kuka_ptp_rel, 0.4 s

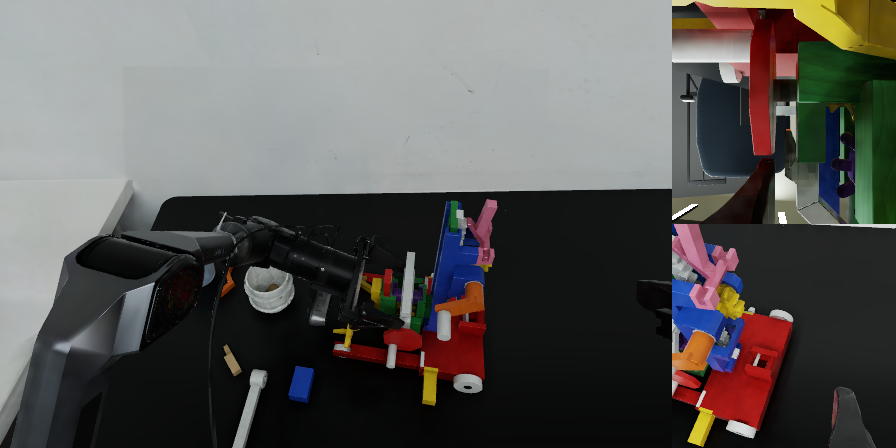R joints 5 41 -38 2 42 -1, 229 -269 304, 74 9 -67, 9 -100 -3, 39. L joints -18 143 -93 -79 71 -49, 375 -46 95, -19 -92 -36, 98 -20 0, 96. Camera 20 25 635, 68 3 -73, -1 -100 -4

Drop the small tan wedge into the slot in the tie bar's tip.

R: PTP_REL {A1 10.57, A2 9.98, A3 -6.46, A4 -1.13, A5 1.08, A6 7.05}
R: GRIP(34.2)
L: PTP_REL {A1 2.96, A2 -1.99, A3 1.65, A4 2.20, A5 1.45, A6 0.43}
L: GRIP(95.8)
